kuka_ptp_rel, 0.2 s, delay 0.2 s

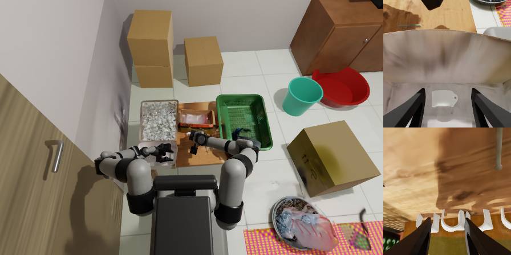R joints -41 24 -77 -79 -75 4 -56, 490 -83 26, 47 -17 -87, 34 94 0, 37. L joints -37 43 -78 -68 24 -26 -38, 357 97 27, -1 -79 -61, -100 2 0, 52. Camera -177 -12 1292, 50 -1 -86, -2 -100 0

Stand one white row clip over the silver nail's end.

R: PTP_REL {A1 0.04, A2 0.87, A3 -0.32, A4 -0.61, A5 0.03, A6 0.24, A7 0.45}
R: GRIP(37.7)
L: PTP_REL {A1 -5.20, A2 3.87, A3 -2.24, A4 -6.78, A5 3.07, A6 2.85, A7 -0.74}
